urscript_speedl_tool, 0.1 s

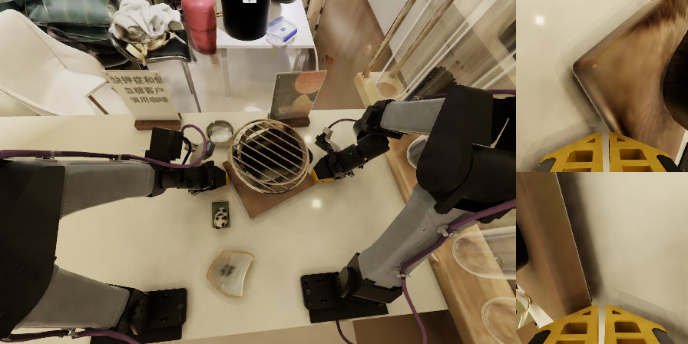R 190 542 233, -66 72 -21, 70 69 16, 0. L -60 547 221, 74 64 20, 66 -75 -4, 0. Camera 563, 5 91 41, 100 -6 0

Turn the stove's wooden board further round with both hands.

speedl(in_tool([-0.048, -0.015, 0.012, 0.01, 0.18, 0.19]), a=5) # right
rq_move(255) # right
speedl(in_tool([0.052, 0.000, 0.020, 0.04, -0.04, -0.12]), a=5) # left
rq_move(255) # left
